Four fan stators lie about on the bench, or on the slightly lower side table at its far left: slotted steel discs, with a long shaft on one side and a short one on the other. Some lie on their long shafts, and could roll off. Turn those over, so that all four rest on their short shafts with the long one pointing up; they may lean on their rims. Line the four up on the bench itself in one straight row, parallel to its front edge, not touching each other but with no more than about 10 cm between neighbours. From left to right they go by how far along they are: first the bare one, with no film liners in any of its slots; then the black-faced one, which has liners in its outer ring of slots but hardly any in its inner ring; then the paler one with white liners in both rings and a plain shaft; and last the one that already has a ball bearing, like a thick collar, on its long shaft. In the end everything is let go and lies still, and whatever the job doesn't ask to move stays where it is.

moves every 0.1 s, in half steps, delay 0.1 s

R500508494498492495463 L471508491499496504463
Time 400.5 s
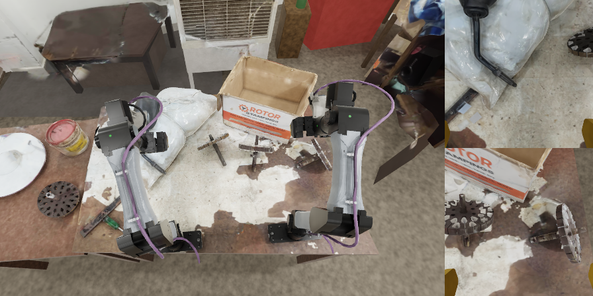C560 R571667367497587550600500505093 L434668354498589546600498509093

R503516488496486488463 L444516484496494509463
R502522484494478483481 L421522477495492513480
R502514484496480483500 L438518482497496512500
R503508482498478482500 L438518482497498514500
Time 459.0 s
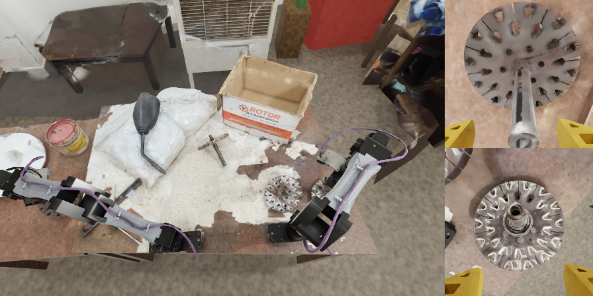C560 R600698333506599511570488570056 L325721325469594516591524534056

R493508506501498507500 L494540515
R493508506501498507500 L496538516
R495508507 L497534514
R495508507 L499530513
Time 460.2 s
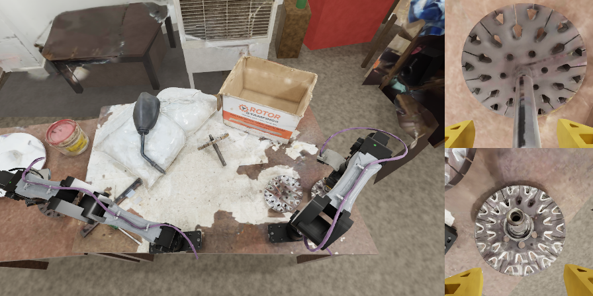C560 R599699334503599512570489570056 L324724326469594516591524534056

L501518507
L502516505
L502516505
L502516505
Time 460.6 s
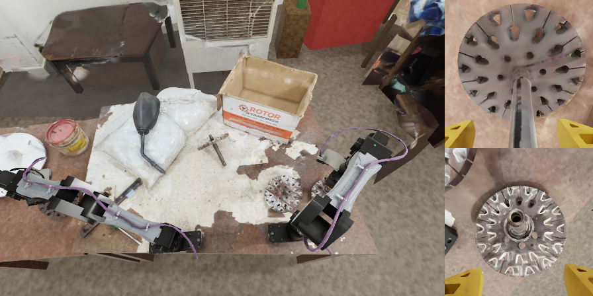C560 R599699334503599512570490570056 L324725327469594516591524534056

L500514504
L500512506
L500512506
L500510504
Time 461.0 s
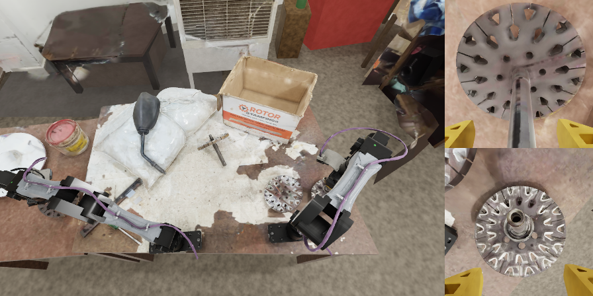C560 R599699334503599512570489571056 L324726327470594516591524535056

L500510504
L500508504
L500508504
L500508504
L500508504
L500508504
L500508504
L500508504
L500508504
L500508504
L501508503
L501508503500498500460
L501506503500500500460
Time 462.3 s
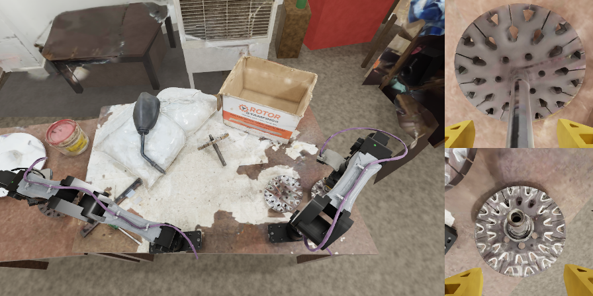C560 R599699334503599512570489571056 L324726327470594516591524535046

L501504503498500499464
L497502501500500500483
L497500501500500500483
L497500501500500500483
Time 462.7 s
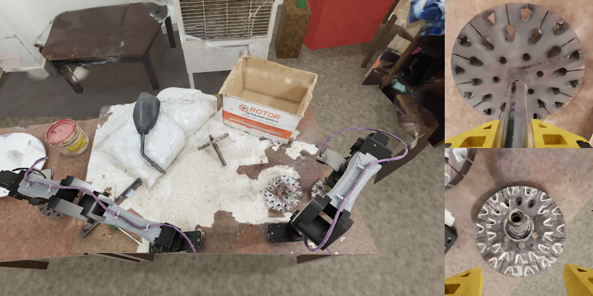C560 R599699334503599512570489571056 L324727327470594515591523535017

L486470507503500510490
L473440513508500518490
L464410516510500528490
L453380520514500536490
L453382520514500536490
L453382520514500536490
L454382518514500536490
L454382518514500536490
L454382518514500536490
L454382518514500536490
L454382518514500536490
L454382518514500536490
L454382518514500536490
L454384518514500536490
L454386518512500535490
L457386517512500535490
L456386519512500535490
L455386516512500535490
L455386516512500535490
L455386516512502535490
L455386516512502535490
L455386516512502535490
L462402492510500528490
L468416466507500520490
L473424455506500517490
L479444438502500512490
L486462421498500506490
L489472420496500505490
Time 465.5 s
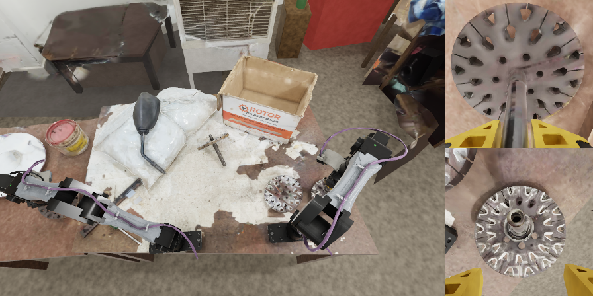C560 R599699334503599512570489571056 L324727325472594517591520536017

L495480405492500499490
L502486393490500494490
L507490395490502494490
L501474399490502498490
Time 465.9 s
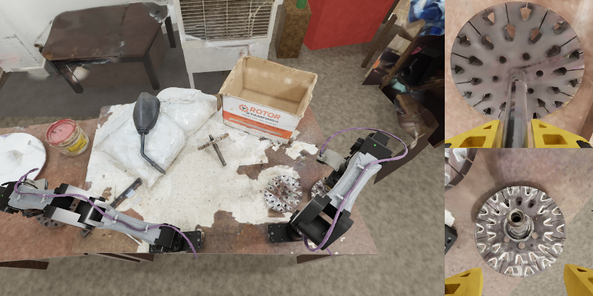C560 R599699334503599512570489571056 L324727314475595517592517536017

L496458408490502503490
L491436432492502510490
L482416454494502515490
L481400473497504518490
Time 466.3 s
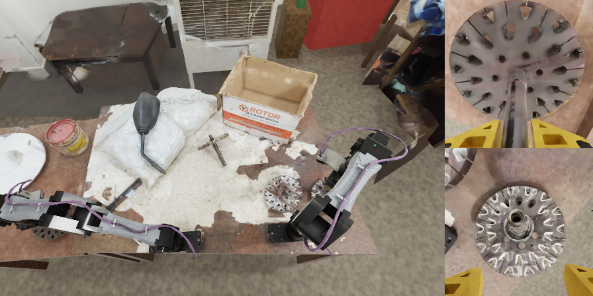C560 R599699334503599512570489571056 L326726303479597512592516536017

L478384491503504520490
L481364503508506523490
L484348509509506525490
L478358511510506528490
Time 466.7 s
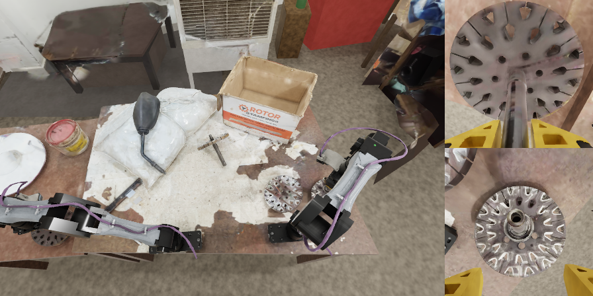C560 R599699334503599512570489571056 L328723300484598508592512537017

L496354509510506523490
L517354505510506517490
L546352503510506508490
L568354501509506499490
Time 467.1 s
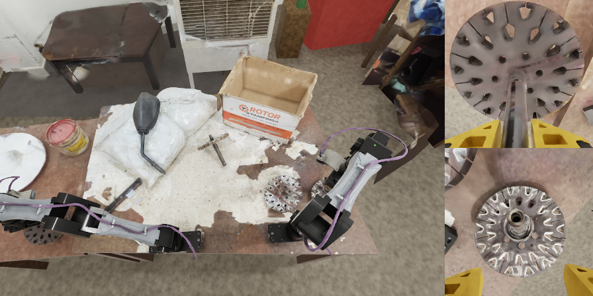C560 R599699334503599512570489571056 L329712300483598508592513537017

L571364507509506504490
L567370510509506510490
L573376516507506514490
L561376515508504518490
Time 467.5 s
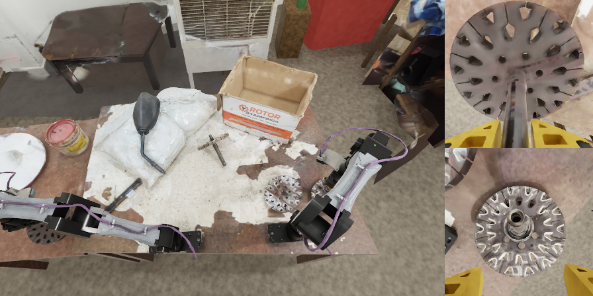C560 R599699334503599512570489571056 L335708299492599507593505537017

L552370514508504523490
L544362513509504527490
L538358508510502530490
L538358507510502528490
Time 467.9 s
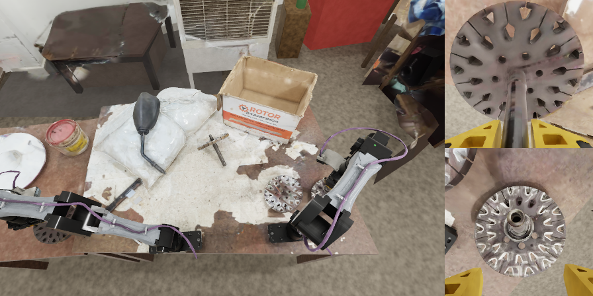C560 R599699334503599512570489571056 L337709301494600506594503535017

L539360505510502528490
L539364505509502527490
L558358510507502524490
L556366510506502522490
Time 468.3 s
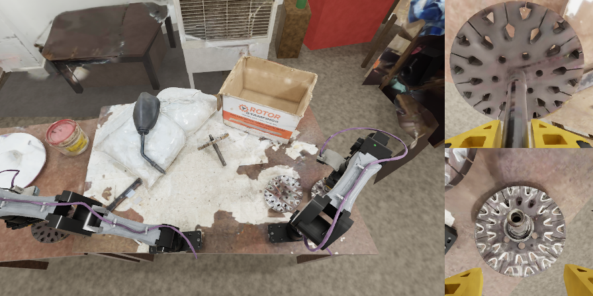C560 R599699334503599512570489571056 L337707301492599506593505535017

L555372509507502520490
L565370511506500517490
L561376509506500517490
L572374509505500519490
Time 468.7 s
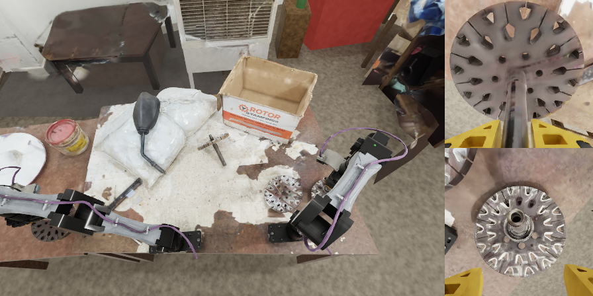C560 R599699334503599512570489571056 L339704302492600506593506535017

L568376508506500522490
L572374507504500521490
L566376507504500523490
L561382505504500523490
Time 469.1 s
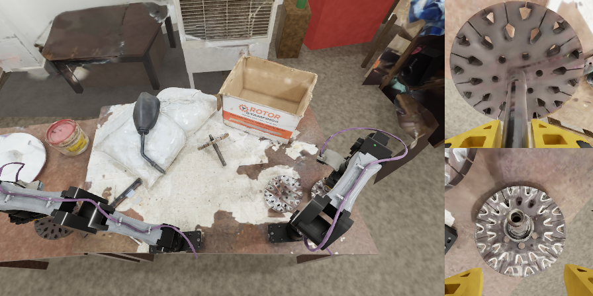C560 R599699334503599512570489571056 L344701304492600505593506535017

L559388504504500523490
L555394503504500523490
L553398502504500523490
L549398500504498523490
